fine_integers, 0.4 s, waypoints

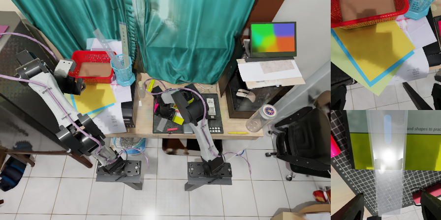R 321 5 61, 1 1 -100, -36 -93 -1, 58. L 290 398 426, 50 -8 -86, -18 -98 -1, 89. Camera -154 3 1081, 46 0 -89, 2 -100 1
32139,488,6059,-30824,5669,-108,5802,29023,39766,42596,29830,-2688,8093,8897

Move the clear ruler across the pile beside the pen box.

31975,840,5935,-30904,5755,94,5812,28609,39045,43170,29555,-2671,8502,8920
